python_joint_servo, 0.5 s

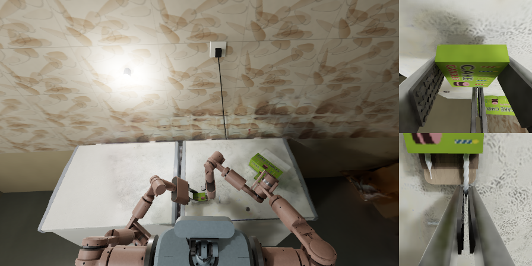R joints -27 105 35 -51 39 104 -43, 434 -53 34, 1 -7 -100, 100 8 0, 3. L joints -107 -97 126 -106 -34 92 -144, 412 48 33, 5 -66 -75, 100 8 0, 51. Camera -118 5 1244, 66 1 -75, 1 -100 -1
right.servo_j([-0.478, 1.834, 0.619, -0.885, 0.675, 1.820, -0.754])
right.gripper.move(0.003)
left.servo_j([-1.871, -1.692, 2.202, -1.842, -0.592, 1.599, -2.505])
left.gripper.move(0.051)

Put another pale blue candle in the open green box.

right.servo_j([-0.469, 1.900, 0.626, -0.800, 0.648, 1.781, -0.756])
right.gripper.move(0.000)
left.servo_j([-1.879, -1.694, 2.202, -1.837, -0.595, 1.604, -2.506])
left.gripper.move(0.048)
